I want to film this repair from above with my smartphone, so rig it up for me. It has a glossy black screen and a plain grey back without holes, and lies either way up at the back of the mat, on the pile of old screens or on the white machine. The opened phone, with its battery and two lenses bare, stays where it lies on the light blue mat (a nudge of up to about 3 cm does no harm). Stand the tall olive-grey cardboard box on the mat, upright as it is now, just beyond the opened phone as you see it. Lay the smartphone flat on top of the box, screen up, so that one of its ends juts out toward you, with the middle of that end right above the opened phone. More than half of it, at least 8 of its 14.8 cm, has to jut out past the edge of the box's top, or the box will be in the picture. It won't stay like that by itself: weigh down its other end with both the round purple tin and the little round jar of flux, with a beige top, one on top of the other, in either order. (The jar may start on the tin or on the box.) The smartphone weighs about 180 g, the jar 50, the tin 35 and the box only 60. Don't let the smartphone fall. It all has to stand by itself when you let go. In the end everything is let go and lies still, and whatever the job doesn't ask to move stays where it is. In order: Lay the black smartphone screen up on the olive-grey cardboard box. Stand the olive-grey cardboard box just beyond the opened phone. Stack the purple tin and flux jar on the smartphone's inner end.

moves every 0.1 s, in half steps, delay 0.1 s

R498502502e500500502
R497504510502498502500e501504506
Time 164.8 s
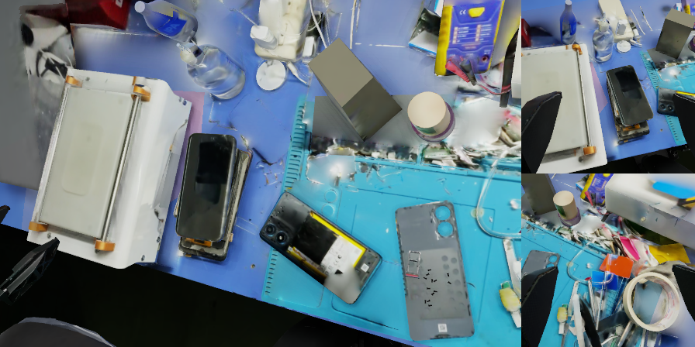C563 R521633247474559576596505529082e516629185 L383613258538557573590498456082e375601186

R490508523502496504500e501508514
R486514538505494508500e502512522
R479520548505494510500e503514528
R470524559505492512500e502516534
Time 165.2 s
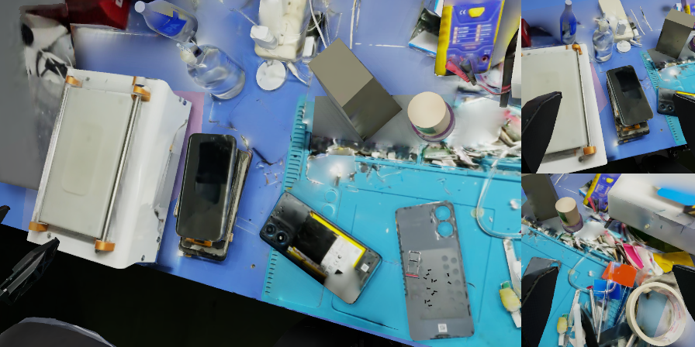C563 R519635253470556577595507531082e516631189 L383613258538557573590498456082e375601186

R459526569505490512500e502518540
R447528574505488512500e501518546
R438530577505488512500e499518550
R426530580503486510500e498516555
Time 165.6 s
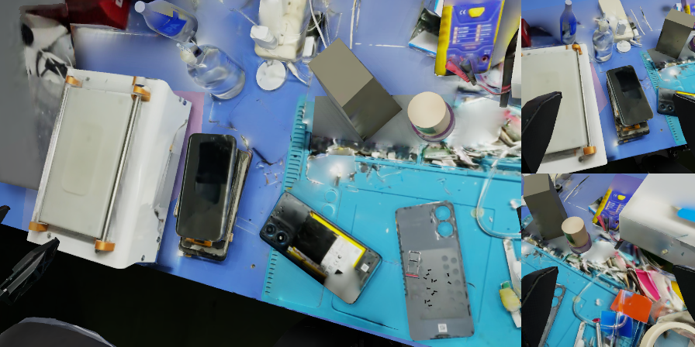C563 R510640268462550578592513537082e517634198 L383613258538557573590498456082e375601186

R416528579503484508500e496512559
R407528574501484506500e496510561
R402528567500486504500e492506559
R398528559498486500500e492504561
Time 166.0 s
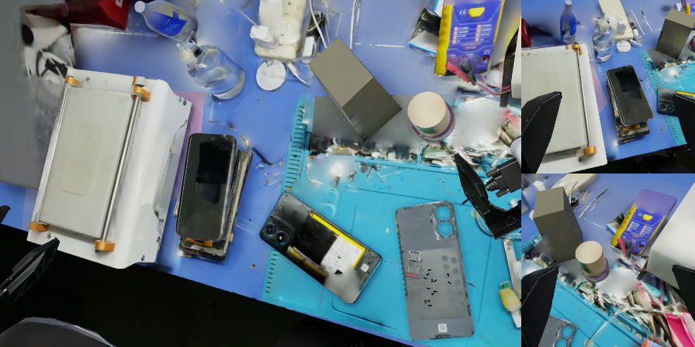C563 R495645282455548575589515544082e516636209 L383613258538557573590498456082e375601186

R397526551498484498500e490500561
R400524543497486494500e490496559
R407524534497488490500e488494556
R414522525497488488500e487492552
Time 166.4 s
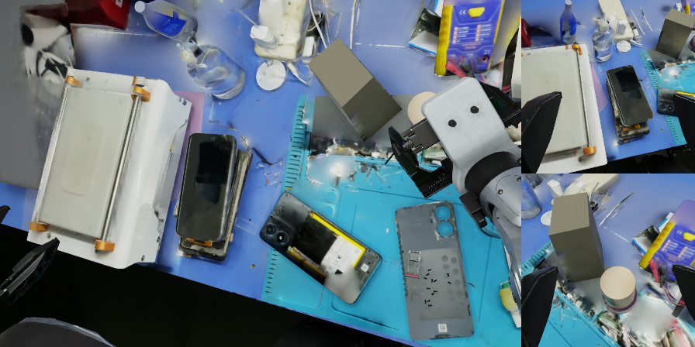C563 R479649290452552570586512550082e514635219 L383613258538557573590498456082e375601186

R423522518499490486500e487490548
R435520513499492486500e488490539
R447516508501492488500e490490535
R458510506501494490500e491490529
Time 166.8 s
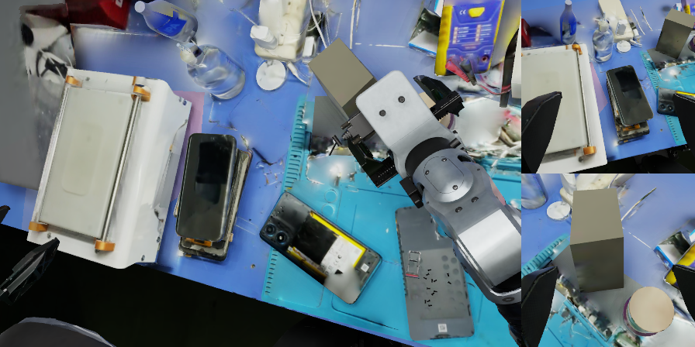C563 R470654291454557568585506553082e512634225 L383613258538557573590498456082e375601186

R468504505503496492500e492492523
R479496506503498494500e494494517
R485492506e497496510
R490488505
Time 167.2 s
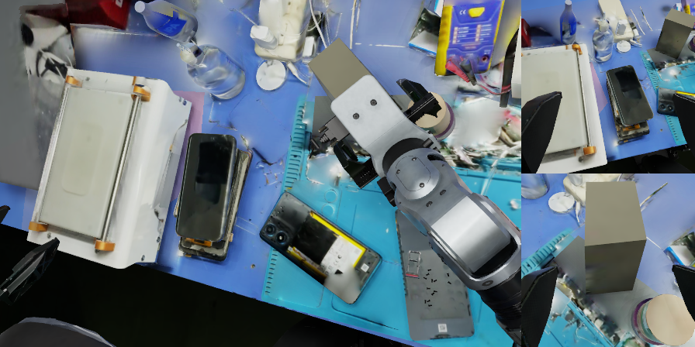C563 R467656292456560567584502554082e512633228 L383613258538557573590498456082e375601186

R494488505
R495484507
R495484507
R494488505
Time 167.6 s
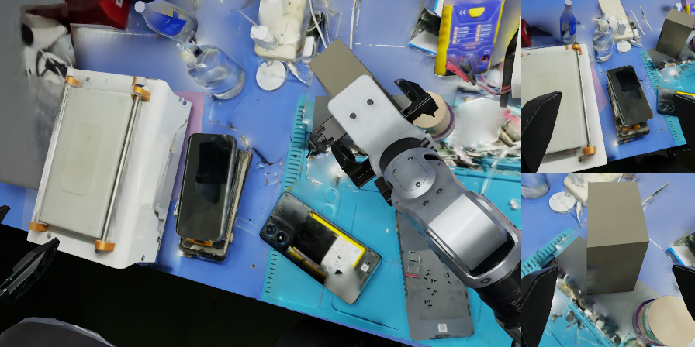C563 R466655292456560567584502554082e511633229 L383613258538557573590498456082e375601186

R496492502
R498492502
R498494502
hold
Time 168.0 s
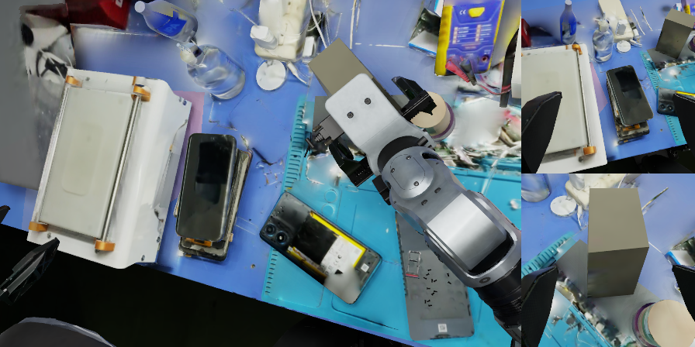C563 R466655292455559567584502554082e511633229 L383613258538557573590498456082e375601186

hold
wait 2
L509512509494502497500
L516524520489504491500
L528542533481506488500
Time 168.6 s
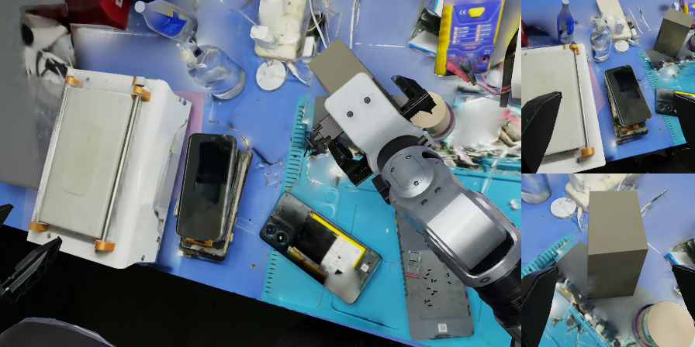C563 R466654292455559567584502554082e511633229 L385615260540558571589495454082e373601189

L532552539478506484500
L536556540476506484500
L534560535482502486500
L535564530485498490500
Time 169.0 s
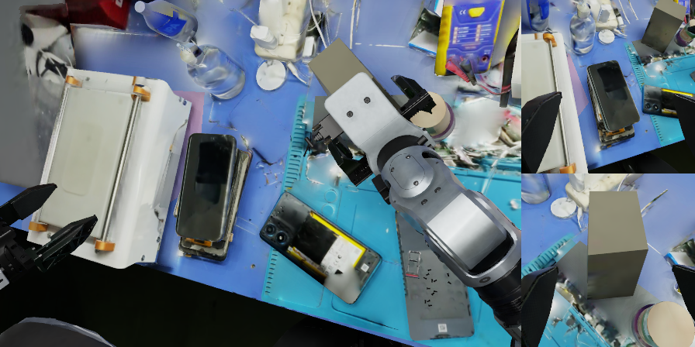C563 R466654292455559567584502554082e511633229 L391624266548564560586481452082e370599197

L535568528487496491500
L530548519491498495500
L525550511498492500500
L527558507504488504500
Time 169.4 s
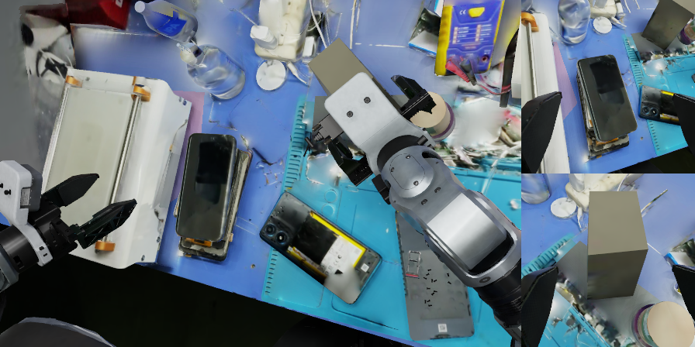C563 R466654292455559567584502554082e511633229 L395635270546567558587476458082e369600201

L537572504507486505500
L528550503504490504500
L521552494511486509500
L517554490516482514500
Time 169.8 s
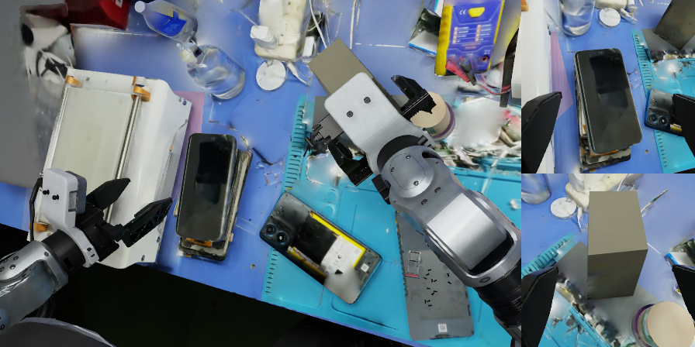C563 R466654292455559567584502554082e511633229 L399647270537566565593482467082e369604199

L523552488518484514500
L523542486515486512500
L516536484515486512500
L516528484513488511500
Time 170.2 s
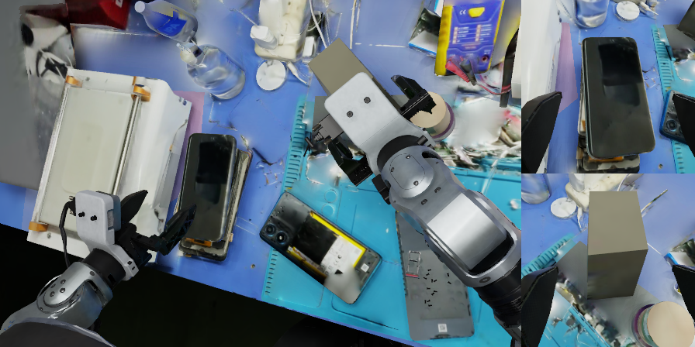C563 R466654292455559567584502554082e511633229 L400655268525563574597490476082e370609196

L517522488513492509500
L515516490511496507500
L513510493509498505500
L513508493509498505500
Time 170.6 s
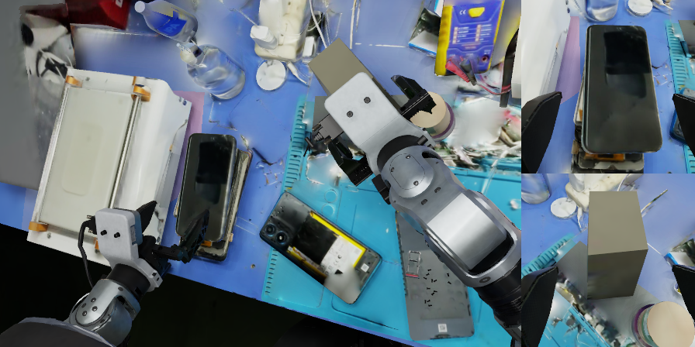C563 R466654292455559567584502554082e511633229 L401659266517560578598496481082e372614193

L514506495509496505500
L514506495511496505500
L515504494508498503500
L514500497506500501500e500502500
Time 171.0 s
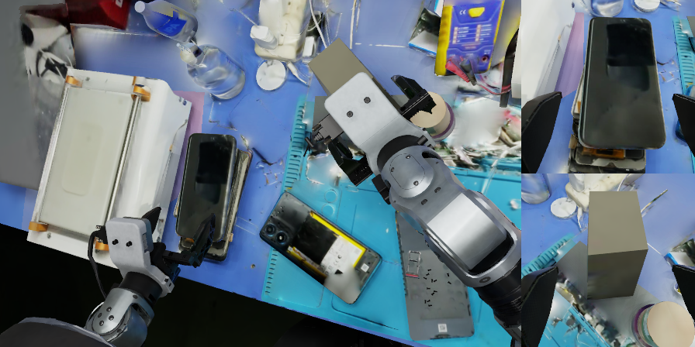C563 R466654292455559567584502554082e511633229 L402662264512558581599500486082e374617191

L510496499e497496506
L508494501
L508494501
L508494501
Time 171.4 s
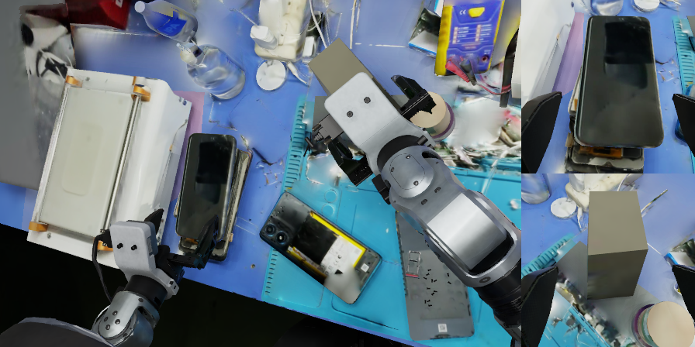C563 R466654292455559567584502554082e511633229 L402662264511557581599500486082e374617191

L508492501
L508492501
L506494501
L504498500
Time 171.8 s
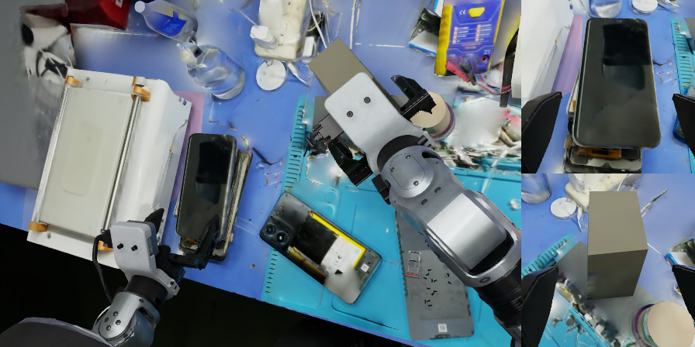C563 R466654292455559567584502554082e511633229 L403661264512556582599500485082e374617191

hold
hold
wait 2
R495504507 L501504508
R491508513 L501510514
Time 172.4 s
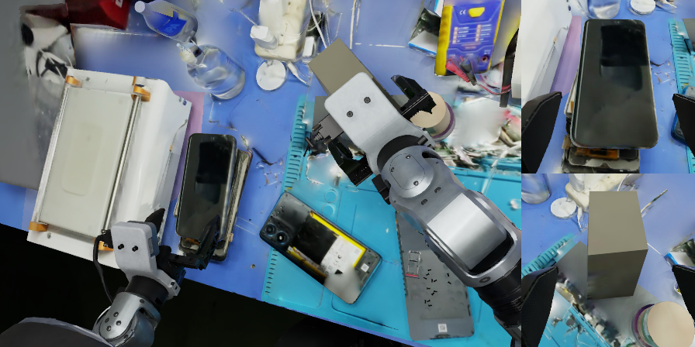C563 R465654293455559568584502554082e511633230 L404661265513555582599500484082e374619193

R488514519500498500500 L500520518
R488516523 L496528517
R488518523 L498528516
R486520522 L498528516
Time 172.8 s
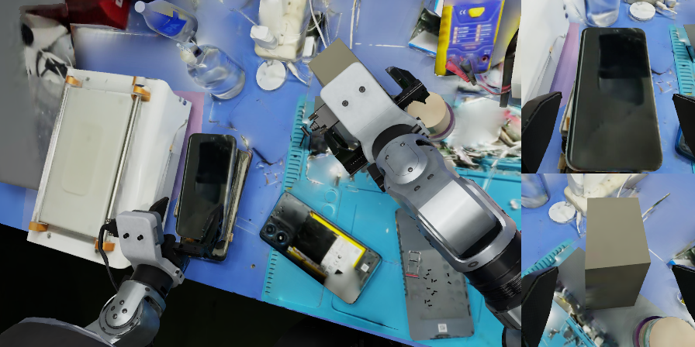C563 R464656297455558567584502555082e509633232 L404663269513555583599501484082e374622195

R486520522 L500528516
R486520522 L500528516
R486520522 L500528518
R486520520 L498528518
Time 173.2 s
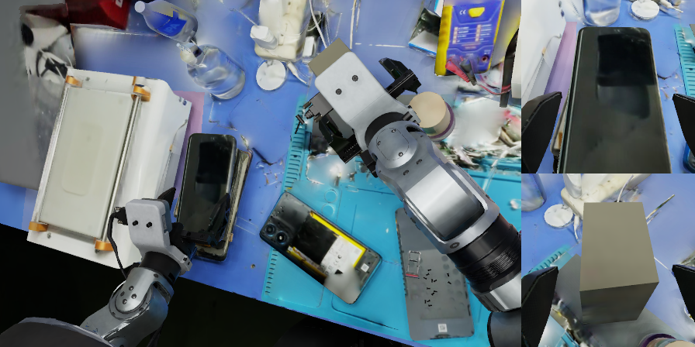C563 R461660301455559567584502555082e506633234 L404667273513555582599500485082e375626199

R486520520 L498526516
R486520520 L499524514
R486518520 L499516508
R488516519 L498510504
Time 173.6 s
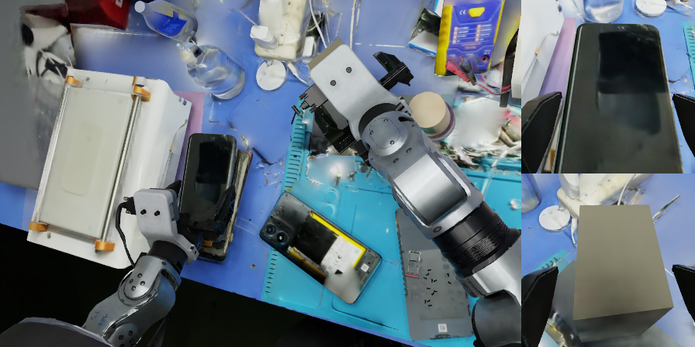C563 R459663304455559567584503554082e504633236 L404670275512556582599500485082e375629201

R491510511 L498506500498502502460
R494506505 L498504500500502500460
R496500500 L498504500498502500460
R496500500 L498504502500500500460
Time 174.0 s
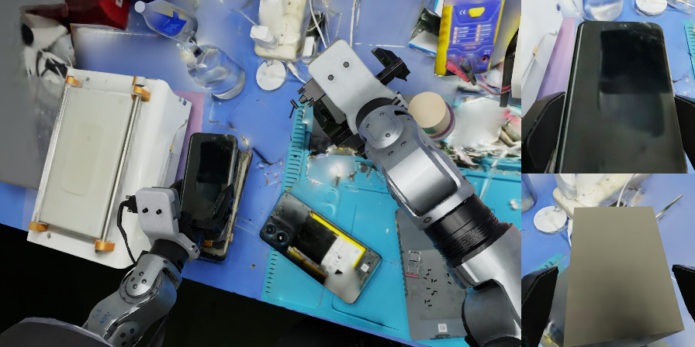C563 R458664305455559567584502554082e502633237 L405670276513556582599500485074e376629201

R496498500 L498504500498500500460
R496498500500498500460 L498504498
R496498500500498500460
R498500498500498500460
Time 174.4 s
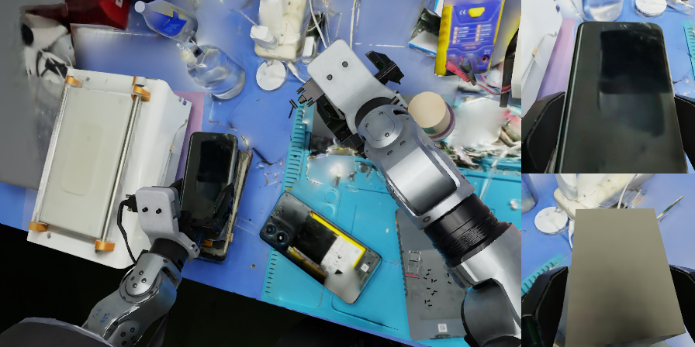C563 R458664305454559567584502555053e502633237 L404670276513556582599500485074e376629202

R500500500500500500460
R500500500500500500460
R500502500500500500460
L500494500
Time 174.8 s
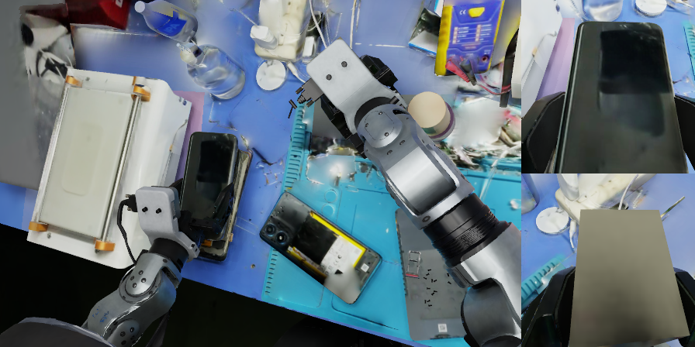C563 R458664305454559567584502555053e502633238 L404670276513556582599500484074e375629202

L500486500
L500476500
L502468502
L505460508
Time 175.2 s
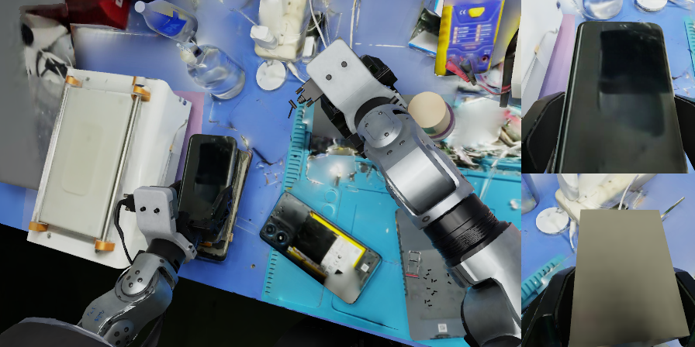C563 R458664306454559567583502555053e502633238 L404669274512560579599501484074e374627202

L509454513508500497490
R500494498 L512454517510500497490
R500488498 L512458519508498497490
R500480498 L514458521508498497490
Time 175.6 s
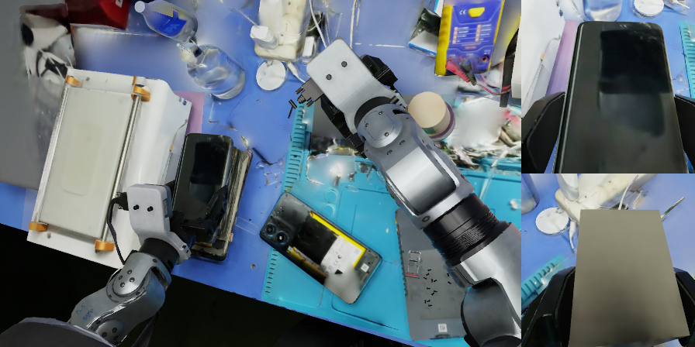C563 R458664305455559567583502555053e502632238 L405665275512560579599502484074e373626204

R500472500 L516458520508500497490
R498466502 L516460518508500497490
R496464502 L514458521508500497490
R498468502 L514458521508500495490e491488527
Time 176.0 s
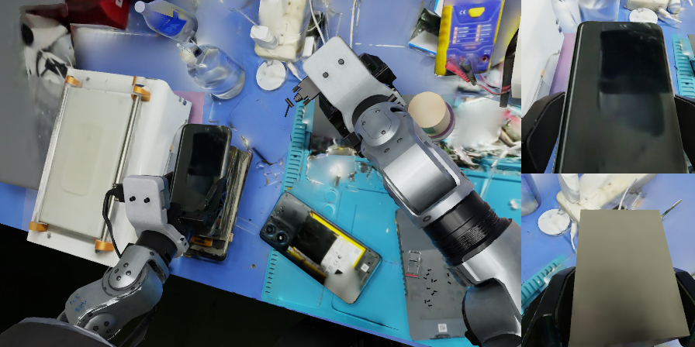C563 R458661305455560566583502555053e502632238 L407660277512559580599502484074e372625207

R498470502 L514460519508500495490e491488527
R498478502 L514464517508498495490
R496484502 L514468517508498495490
R496488502 L511472513506498495490
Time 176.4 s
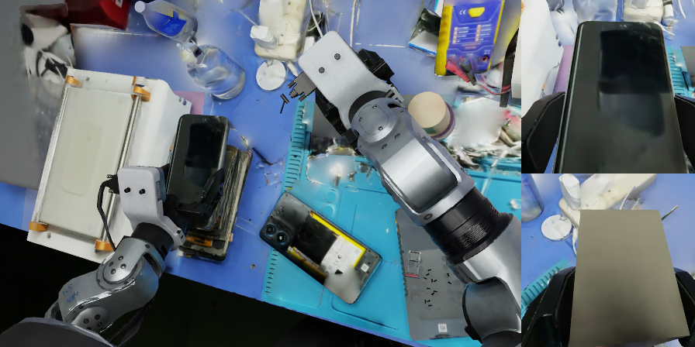C563 R458658305455560566584502555053e503631239 L408656279512559580599502484074e371624211

R496488502 L509476511506500497490
R496488500 L509478511506500497490
R496488500 L507476513508500497490
R498490500 L507478511508500495490
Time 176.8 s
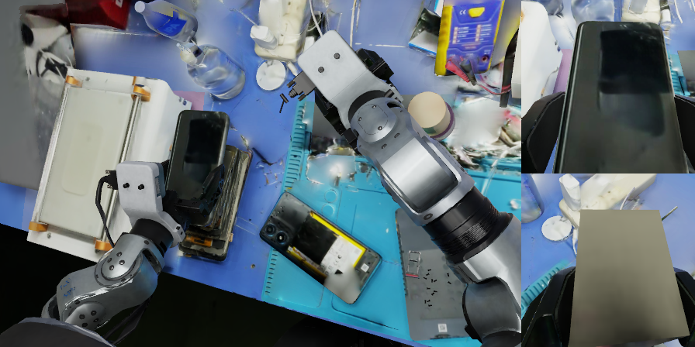C563 R458657305455559567583502555053e503631239 L409655280512559580599502484074e371624213

R500494502 L507478511508498497490
L507474513508498497490
L507474513508500497490
L507480509506500497490
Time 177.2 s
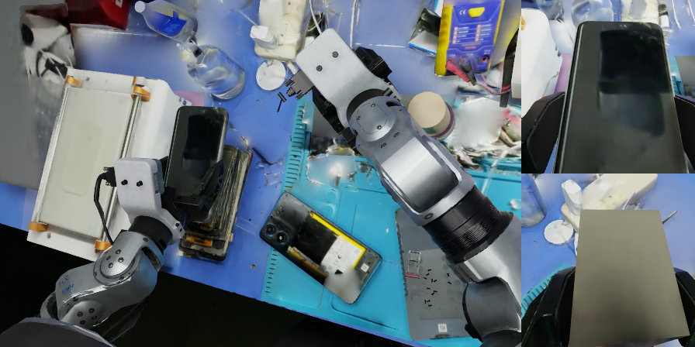C563 R458657305454559567583502555053e503630239 L410654280512559580599501484074e371623214

L507478511508500497490
L507476513508500497490
L507478511508500497490
L507478511508498497490
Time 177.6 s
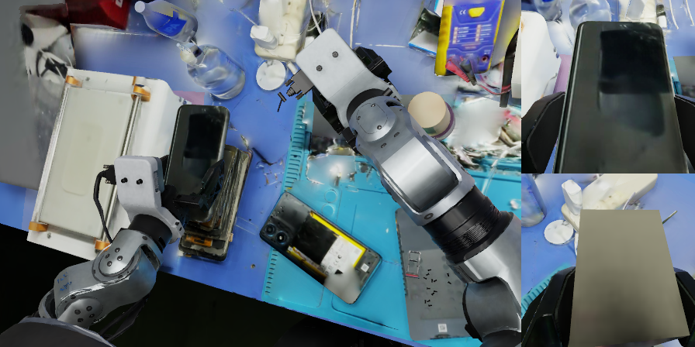C563 R458657305454559567583502555053e503630239 L410653281512559580599502484074e371623215

L507478511508498497490
L507478511506500495490
L507480509506500495490
L505480510506500497490
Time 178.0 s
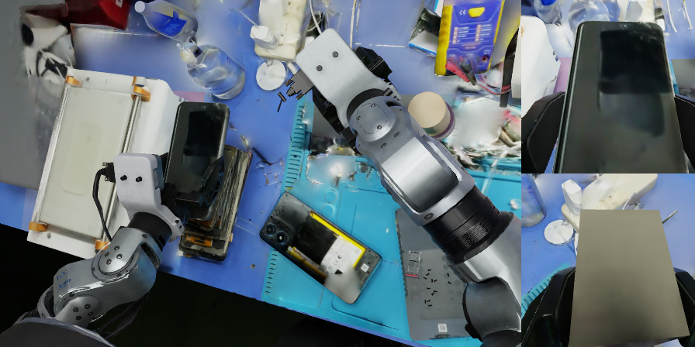C563 R458657305454559567583502555053e503630239 L411652281513560579599501484074e371623216

L503480512508498497490
L501482510508498497490
L503482510508498497490
L503482510508498497490
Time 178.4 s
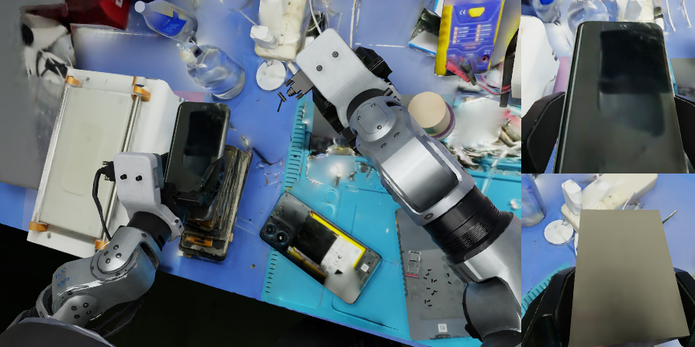C563 R458657305454559567583502555053e503630239 L411651282512559580599501484074e371623217

L503484510508498497490
L501492506
L500494504
L500496502
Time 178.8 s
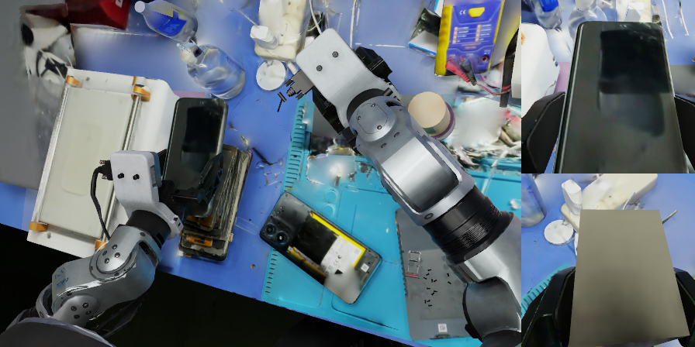C563 R458657305454559567583502555053e503630239 L411650282512557581599501485074e371623217

hold
hold
hold
hold
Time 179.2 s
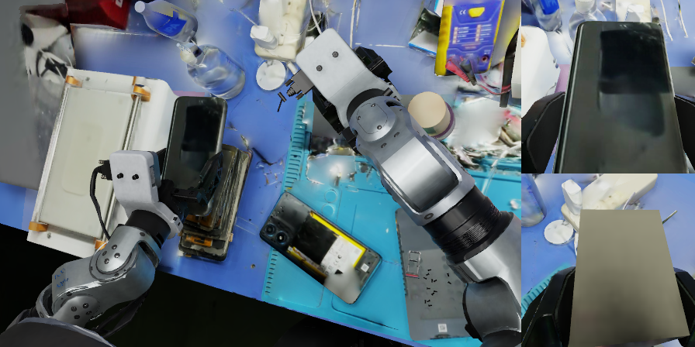C563 R458657305454559567583502555053e504630239 L411649282512557581599501485074e371623217

R495496494502492500490e506496499
R482484478506476501490e522490496
R463474450512452501490e539480492
R447474413510430501490e551472487
R444484387504420502490e552468482
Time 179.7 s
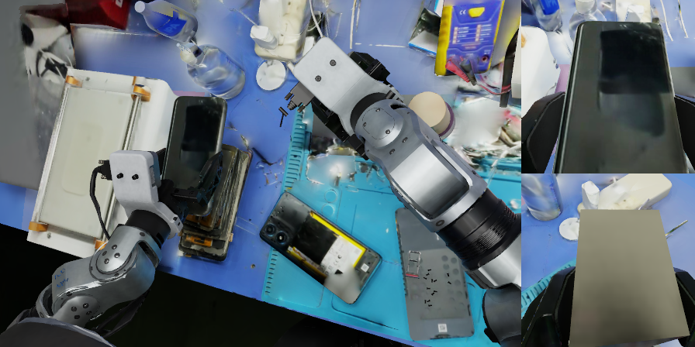C563 R454653296438556554565498576053e510626238 L411649282512557581599501485074e371623217

R453494380496426502490e543470483
R466500405494446503490e529480487
R478498446496472502490e514490495
R490500479498490502490
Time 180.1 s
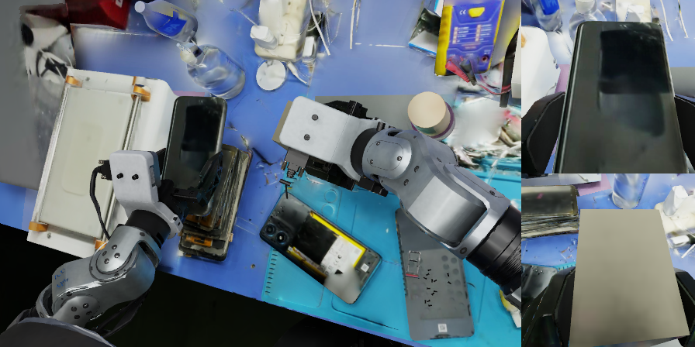C563 R449653283425557533541500591053e515623236 L411649282512557581599501485074e371623217

R495500494
hold
hold
R498510498
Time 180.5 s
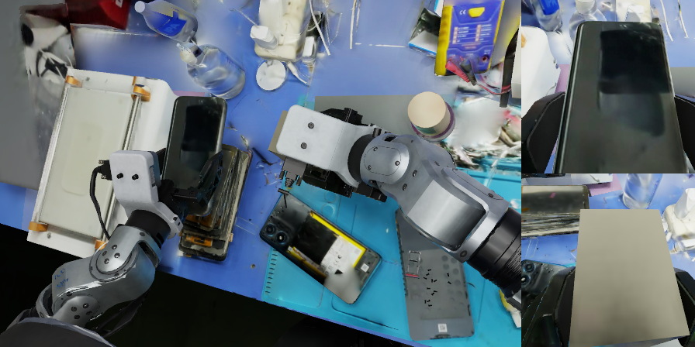C563 R449653282424557533540500592053e515623236 L411649282512557581599501485074e371623217

R498522498500498500490
R500532500
R504538502502498498490
R502538500
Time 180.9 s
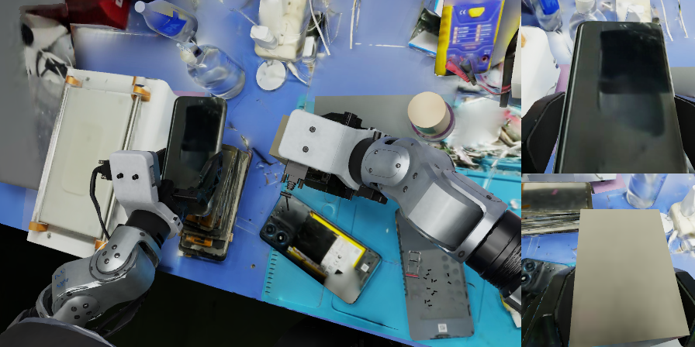C563 R448657282423556531538501592053e514624235 L411649282512557581599501485074e371623217

R502528502
R502524502
R504526502
R504526500
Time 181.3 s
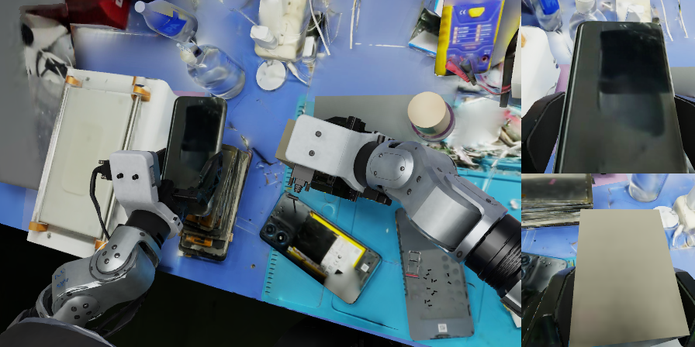C563 R448661282423556531538501593053e514626234 L411649282512557581599501485074e371623217

R504524500
R502516500
R502510500
R502506500500500498529
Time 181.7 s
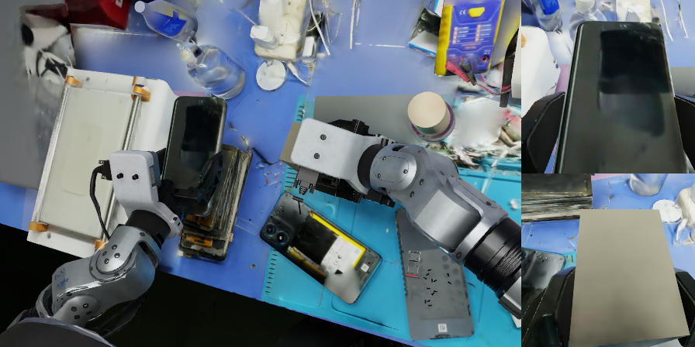C563 R448663282423556531538500592053e513627234 L411649282512557581599501485074e371623217

R502506500500500498529
R502506500500500498524
R502506500500500498506
R504506500
